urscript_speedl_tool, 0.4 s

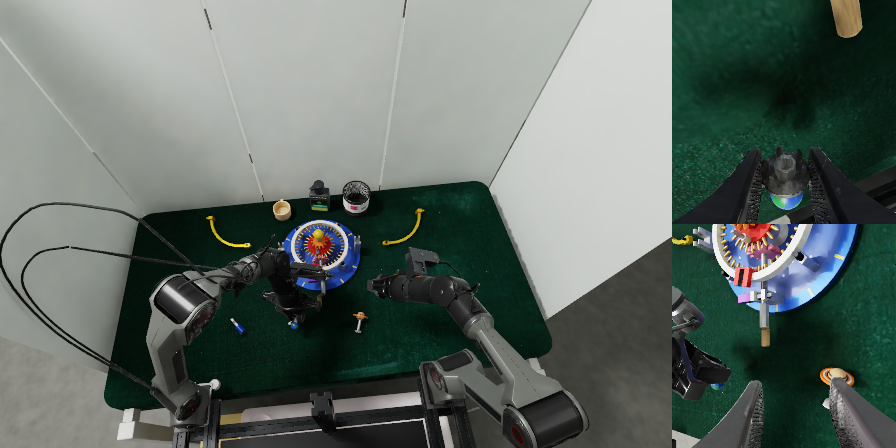R 93 854 353, -55 76 36, 83 54 11, 37. L -121 985 322, 14 95 -28, 94 -21 -27, 25. Camera 1051, -1 85 53, 100 1 0

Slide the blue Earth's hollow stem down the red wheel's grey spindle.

speedl(in_tool([-0.084, -0.108, 0.031, 0.27, -0.42, 0.84]), a=5) # right
rq_move(160) # right
speedl(in_tool([-0.003, 0.042, -0.026, -0.48, -0.11, -1.00]), a=5) # left
rq_move(216) # left
